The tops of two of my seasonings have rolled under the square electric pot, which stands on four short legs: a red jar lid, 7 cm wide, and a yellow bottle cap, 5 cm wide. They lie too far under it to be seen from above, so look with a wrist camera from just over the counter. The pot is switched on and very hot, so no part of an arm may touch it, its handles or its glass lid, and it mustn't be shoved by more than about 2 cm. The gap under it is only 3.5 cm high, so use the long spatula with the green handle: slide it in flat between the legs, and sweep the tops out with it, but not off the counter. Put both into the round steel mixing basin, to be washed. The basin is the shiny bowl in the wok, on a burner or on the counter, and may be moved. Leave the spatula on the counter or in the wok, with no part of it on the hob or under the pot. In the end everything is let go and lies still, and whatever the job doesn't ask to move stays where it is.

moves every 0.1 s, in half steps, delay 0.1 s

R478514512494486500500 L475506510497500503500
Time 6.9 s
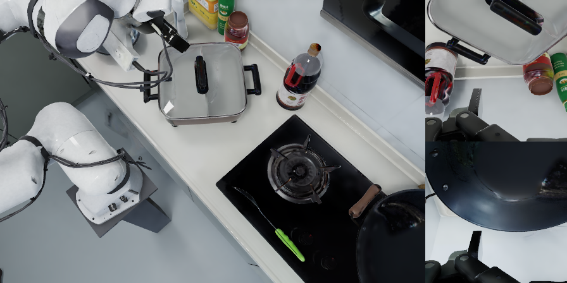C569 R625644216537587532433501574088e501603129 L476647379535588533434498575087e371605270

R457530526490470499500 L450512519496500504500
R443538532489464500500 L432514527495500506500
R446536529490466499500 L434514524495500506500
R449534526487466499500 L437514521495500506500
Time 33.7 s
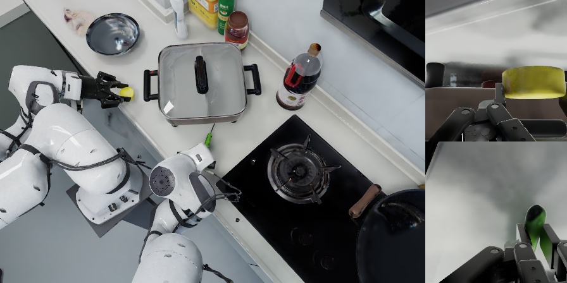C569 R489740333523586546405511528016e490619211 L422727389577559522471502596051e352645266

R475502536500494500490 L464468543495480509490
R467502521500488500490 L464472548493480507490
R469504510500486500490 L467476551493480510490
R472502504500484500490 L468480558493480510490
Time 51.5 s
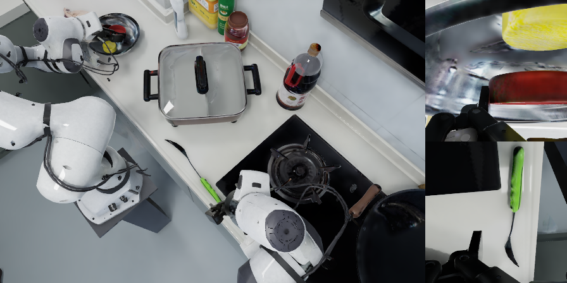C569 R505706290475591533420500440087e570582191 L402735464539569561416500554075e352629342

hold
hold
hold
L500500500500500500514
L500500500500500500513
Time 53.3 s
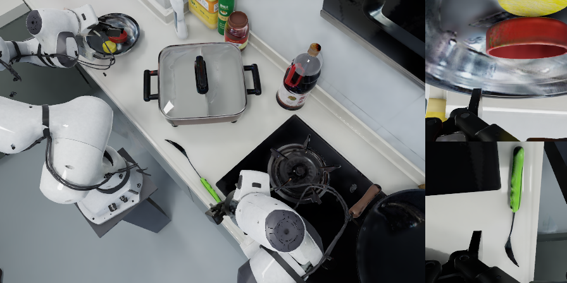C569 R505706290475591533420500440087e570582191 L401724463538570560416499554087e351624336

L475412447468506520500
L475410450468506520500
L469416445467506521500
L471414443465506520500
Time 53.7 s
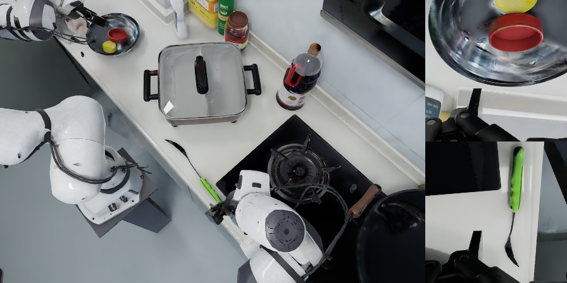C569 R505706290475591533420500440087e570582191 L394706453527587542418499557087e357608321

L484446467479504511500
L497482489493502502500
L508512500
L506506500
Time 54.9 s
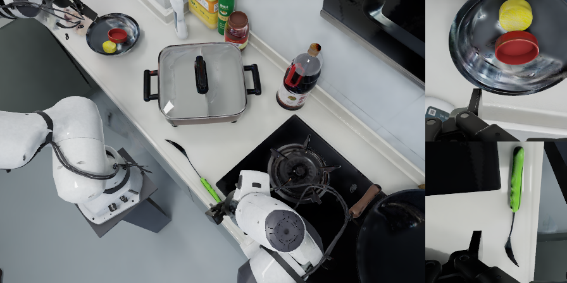C569 R505706290475591533420500440087e570582191 L391698447522593530419500558087e362601316

hold
hold
hold
hold
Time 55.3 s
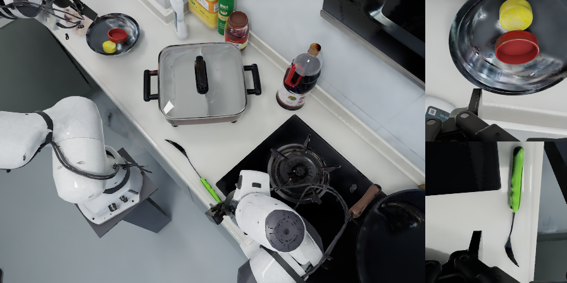C569 R505706290475591533420500440087e570582191 L391698447522593530419500559087e362601316

hold
hold
hold
hold
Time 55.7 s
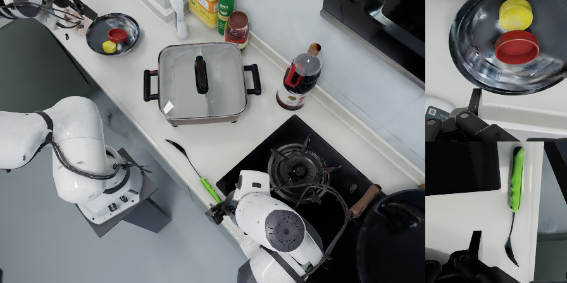C569 R505706290475591533420500440087e570582191 L391698447522593530419500559087e362601316

done
